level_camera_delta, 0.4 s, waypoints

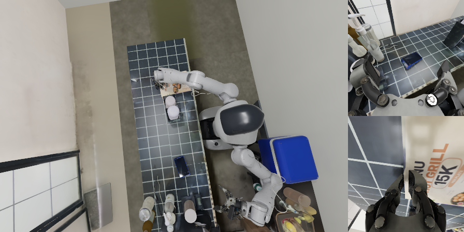R -153 1317 470, -14 99 -3, 97 15 21, 9. L 253 951 -389, -93 26 27, 28 -1 96, 121. Camera 1332, -1 99 13, 100 1 0

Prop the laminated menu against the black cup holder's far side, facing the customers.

R528350498508475499491
